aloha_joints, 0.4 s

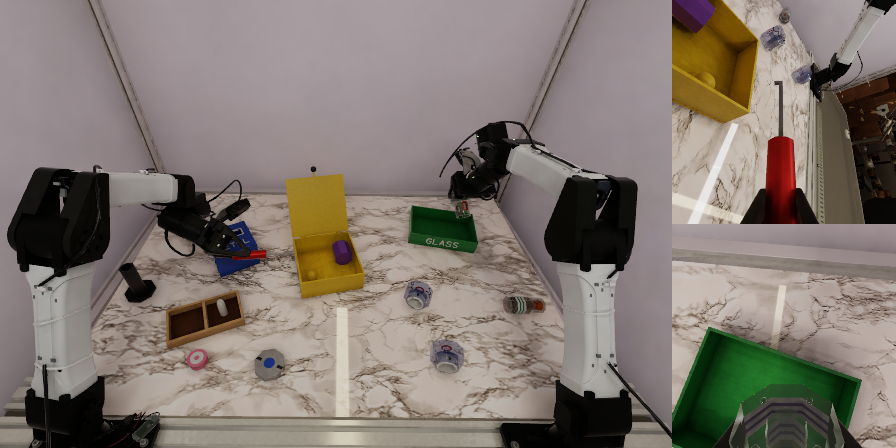R joints 4 132 122 -47 -5 -3, 579 -358 133, 54 11 -83, 14 -99 -4, 50. L joints -9 123 91 -80 70 51, 325 194 141, -26 -91 -32, -54 -14 83, 18. Camera -163 4 643, 76 -1 -65, 0 -100 2
[-0.160, 2.141, 1.580, -1.392, 1.216, 0.897, 0.19, 0.062, 2.302, 2.125, -0.815, -0.083, -0.054, 0.53]

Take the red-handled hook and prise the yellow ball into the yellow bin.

[-0.160, 2.142, 1.580, -1.392, 1.216, 0.897, 0.00, 0.074, 2.398, 2.247, -0.909, -0.017, 0.024, 0.08]
